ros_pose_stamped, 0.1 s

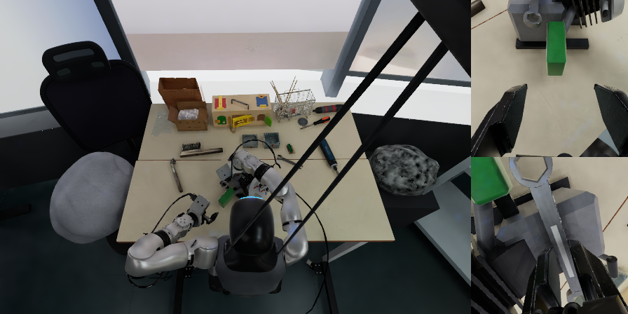R 350 57 120, 15 17 -97, 61 76 23, 14. L 177 149 148, 61 -49 -62, -62 -79 1, 63. Camera -153 33 1061, 53 2 -85, 3 -100 -1
right_pose: {position: {x: 0.3503, y: 0.0570, z: 0.1202}, orientation: {x: 0.332, y: 0.936, z: 0.107, w: 0.045}}
right_gripper: {position: 0.0139}
left_pose: {position: {x: 0.1770, y: 0.1492, z: 0.1479}, orientation: {x: 0.851, y: -0.292, z: 0.410, w: 0.146}}
left_gripper: {position: 0.0630}

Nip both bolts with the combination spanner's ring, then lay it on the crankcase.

right_pose: {position: {x: 0.3519, y: 0.0570, z: 0.1223}, orientation: {x: 0.333, y: 0.935, z: 0.108, w: 0.051}}
right_gripper: {position: 0.0000}
left_gripper: {position: 0.0635}
